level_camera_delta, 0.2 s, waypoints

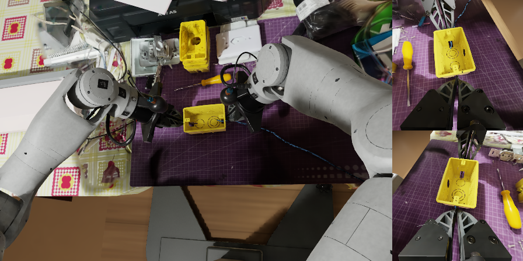R -121 844 270, -56 82 -11, -19 0 98, 2. L -235 844 267, 57 81 -8, -14 0 -99, 3. Camera 860, -23 94 27, 97 23 0

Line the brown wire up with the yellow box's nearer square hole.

R501500500500499500513 L500501500500500500513
